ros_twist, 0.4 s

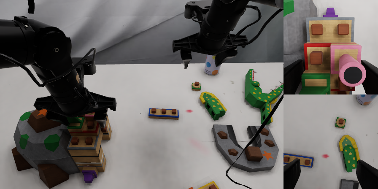R 447 -157 192, 36 0 -93, 3 -100 1, 75. L 310 134 132, 17 0 -99, -4 -100 -1, 75. Camera 27 -15 471, 73 4 -68, 0 -100 -5

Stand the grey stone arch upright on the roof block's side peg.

right_twist: {linear: {x: -0.055, y: 0.053, z: 0.012}, angular: {x: 0.20, y: -0.03, z: 0.22}}
right_gripper: {position: 0.052}
left_twist: {linear: {x: -0.013, y: 0.004, z: 0.063}, angular: {x: -0.04, y: -0.05, z: -0.01}}
left_gripper: {position: 0.075}
